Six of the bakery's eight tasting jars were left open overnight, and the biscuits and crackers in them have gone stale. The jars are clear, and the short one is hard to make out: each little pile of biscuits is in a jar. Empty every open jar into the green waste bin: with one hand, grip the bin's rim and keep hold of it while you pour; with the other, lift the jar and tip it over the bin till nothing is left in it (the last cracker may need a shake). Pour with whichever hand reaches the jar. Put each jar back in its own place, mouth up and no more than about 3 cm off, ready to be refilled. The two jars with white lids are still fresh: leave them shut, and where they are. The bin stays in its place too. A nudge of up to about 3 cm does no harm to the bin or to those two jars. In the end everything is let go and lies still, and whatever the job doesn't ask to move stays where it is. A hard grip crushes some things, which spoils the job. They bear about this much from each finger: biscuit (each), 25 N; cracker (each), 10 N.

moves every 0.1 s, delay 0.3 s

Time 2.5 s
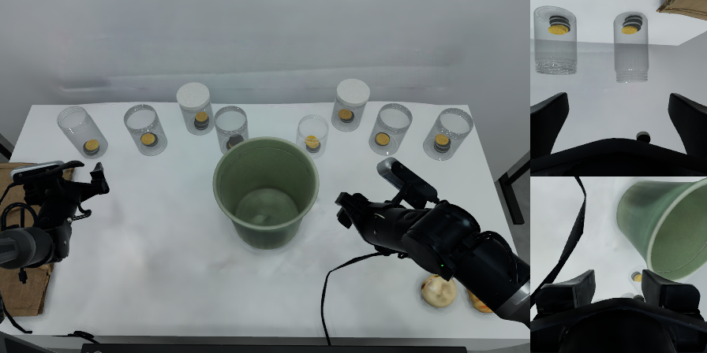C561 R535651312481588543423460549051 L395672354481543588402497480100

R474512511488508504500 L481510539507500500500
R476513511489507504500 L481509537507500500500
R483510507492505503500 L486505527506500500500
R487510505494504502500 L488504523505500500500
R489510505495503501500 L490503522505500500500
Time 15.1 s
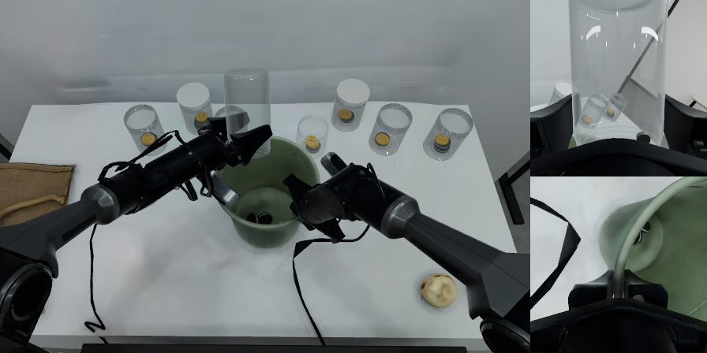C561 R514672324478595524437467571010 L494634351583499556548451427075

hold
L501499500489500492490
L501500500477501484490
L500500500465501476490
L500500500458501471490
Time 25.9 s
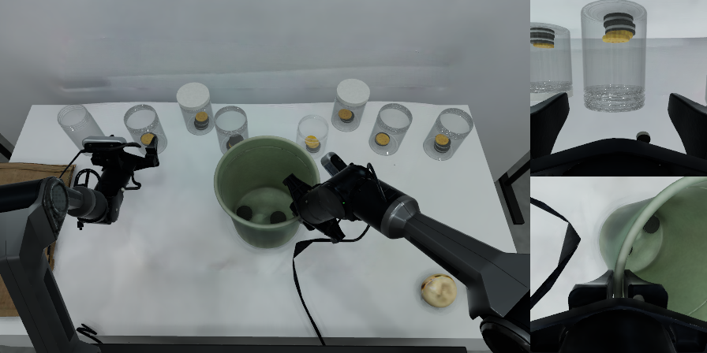C561 R514672324478595524437467571010 L417689385505529596400500505099

L501503501
L501503501
L501503500
hold
hold
hold
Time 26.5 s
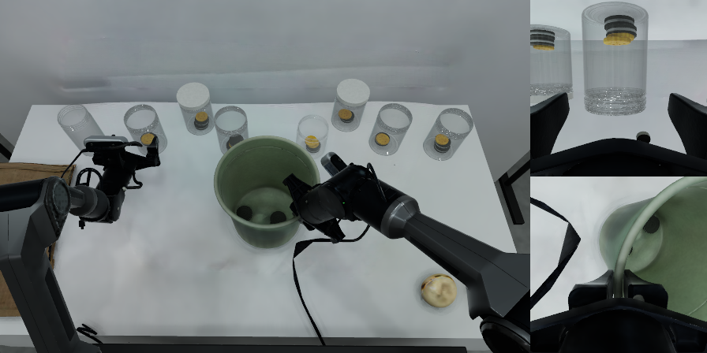C561 R514672324478595524437467571010 L417689385505530595400500505099

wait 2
L502505513
L503509523
L503508521
L502508519500501500500
L501508518
L501507519
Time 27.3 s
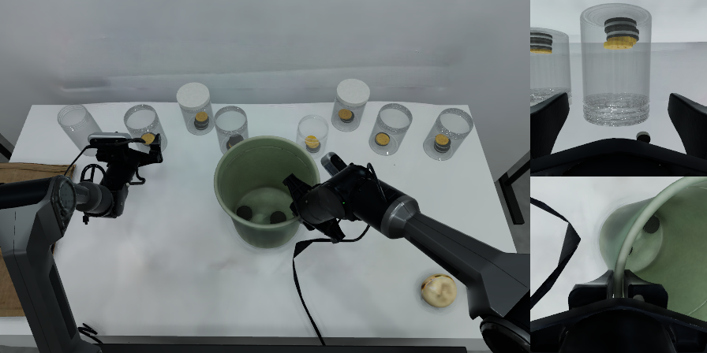C561 R514672324478595524437467571010 L418692390505530595400499505099

L502507516
L503505513
L503504511
L502503509
L502503509
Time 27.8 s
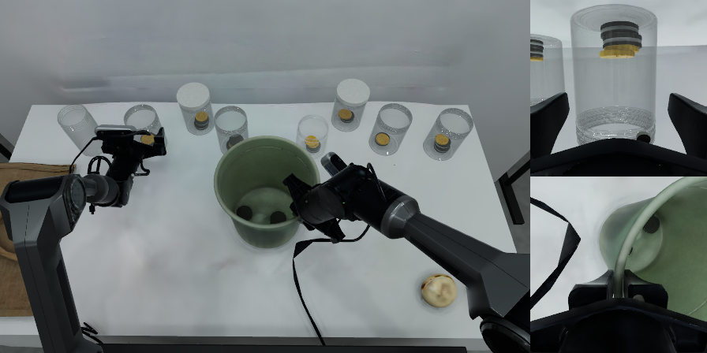C561 R514672324478595524437467571010 L418695397505530595400498505099

L501503508
L501503508
L502501505
L502500503
L502499501
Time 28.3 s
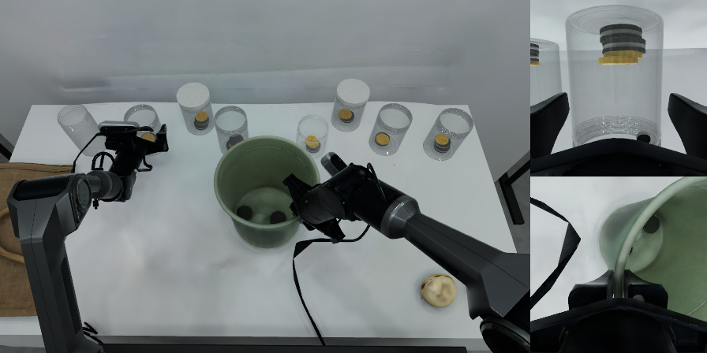C561 R514672324478595524437467571010 L418697401505530595400498506099

hold
hold
hold
L501500500500500499460
L500499500500500499460
L500499500500500500460
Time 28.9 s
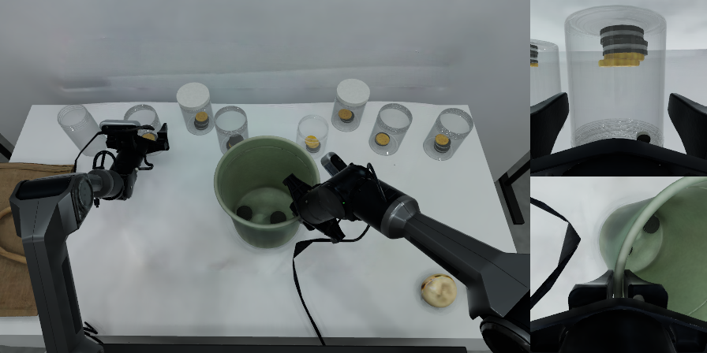C561 R514672324478595524437467571010 L419697402505531595400498506099

L500500500500500500460
L500499500500500500460
L500500500500500500460
L502489500501501500490
L503478499
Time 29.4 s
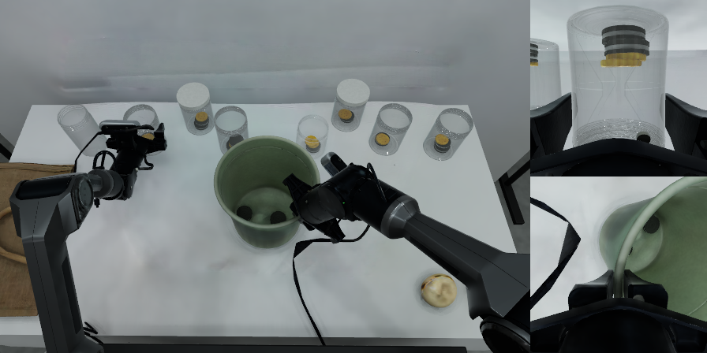C561 R514672324478595524437467571010 L419697402505531595400499505083

L512462494503504503490
L520448489506507506490
L531444482510512509490
L538446478512514510490
L541451476513515511490
L541455476513515510490
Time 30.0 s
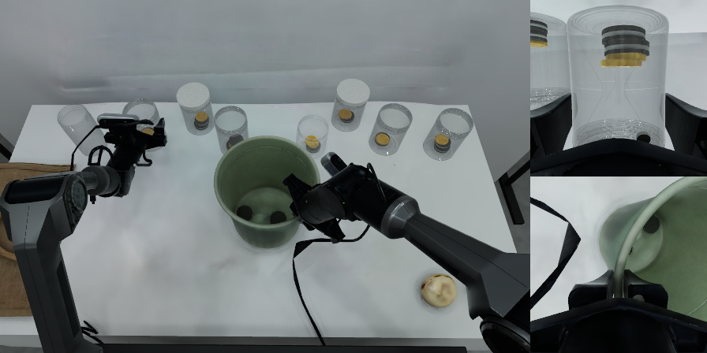C561 R514672324478595524437467571010 L422688400508529595400497509083

L538457476513515510490
L537459476513514509490
L535461476513514509490
L535462476513513508490
L534463477512513508490
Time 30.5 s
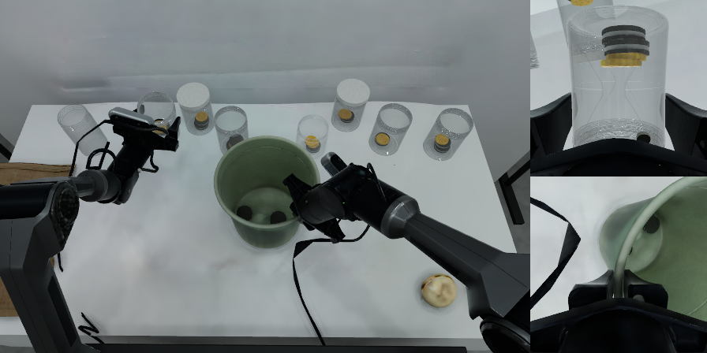C561 R514672324478595524437467571010 L438672390525519595406483528083

L534464477512513508490
L533466477512513508490
L532467476512512508490
L532469476511512508490
L532469476511512507490
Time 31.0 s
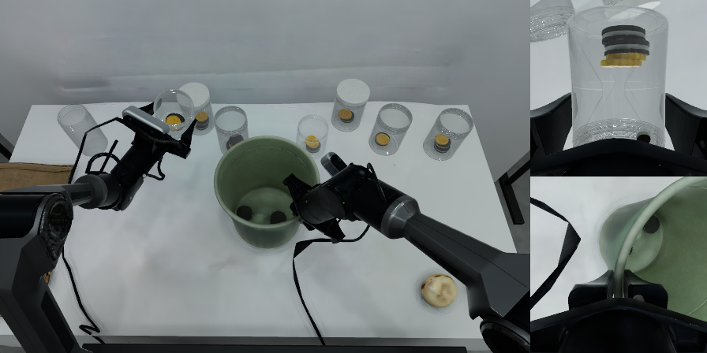C561 R514672324478595524437467571010 L451660382540511591415469542083

L532469476512512507490
L532470475512512507490
L532471475512512508490
L532472475512513508490
L532473475511512508490
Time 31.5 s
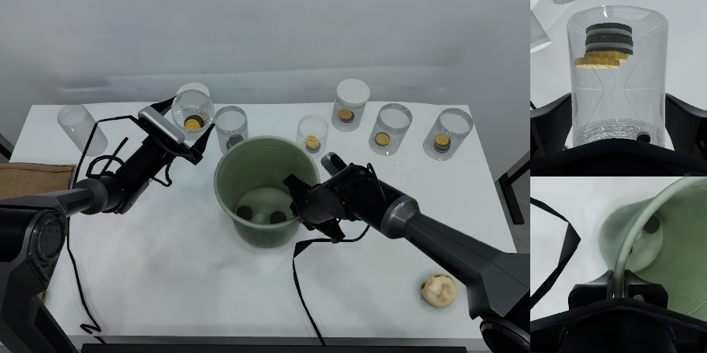C561 R514672324478595524437467571010 L464651373554506584426455550083

L532475474511512508490
L532476474511512508490
L532479474511512508490
L531482475511511509490
L528483477511510508490
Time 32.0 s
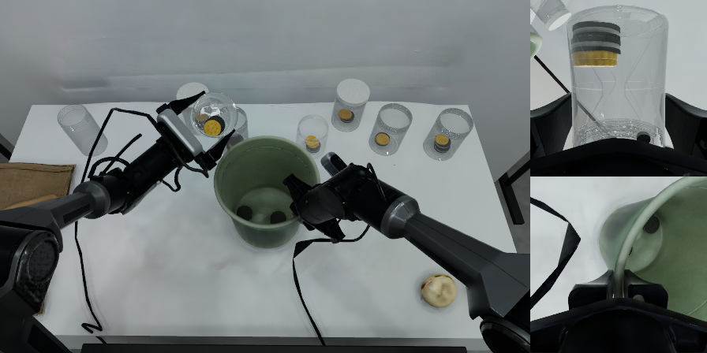C561 R514672324478595524437467571010 L477641364567501574441440555083

L522484482510507507490
L517485486511506507490
L514486489511505507490
L512487491511504506490
L510487492510503505490
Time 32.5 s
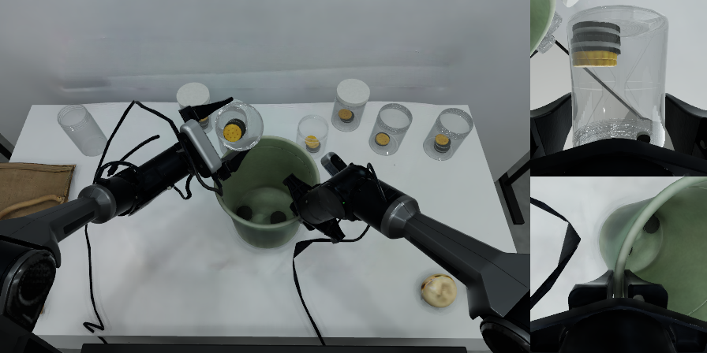C561 R514672324478595524437467571010 L489637355577501563457428555083

L508488493509502504490
L506489494510502505490
L506489494513502506490
L506489494514502507490
L505489495512502506490
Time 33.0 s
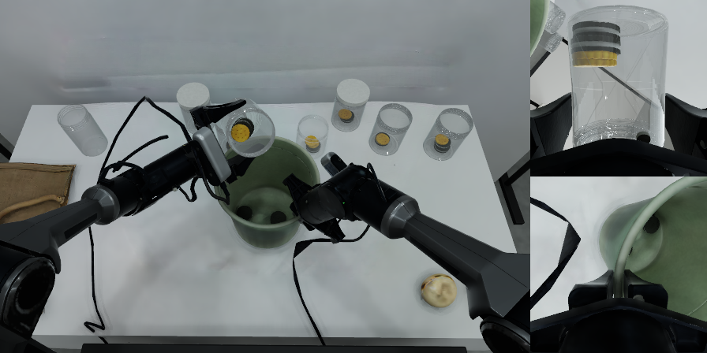C561 R514672324478595524437467571010 L493635351581502559466420549083

L504489496515502508490
L503489497519501510490
L502491498529500517490
L501491499536499522490
L500491499547499530490
